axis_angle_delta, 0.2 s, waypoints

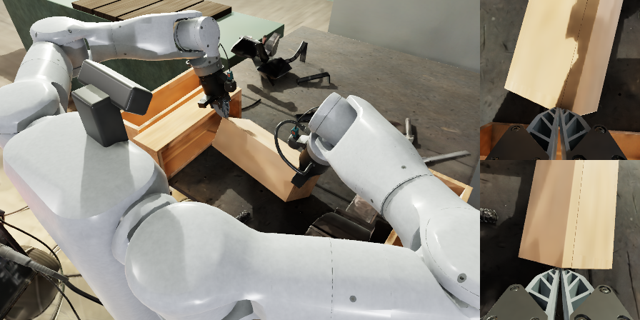R 421 -109 132, 25 32 -91, 96 0 27, 0. L 464 197 134, 12 -26 -96, -99 -13 -9, 0. Camera -103 -355 706, 55 48 -68, 66 -76 0

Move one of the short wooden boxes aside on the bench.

right position: 1.1 0.6 0.6; rotation: 0.47 -0.36 0.81 1.3
left position: 0.9 -1.1 0.4; rotation: -0.52 0.25 -0.81 1.6
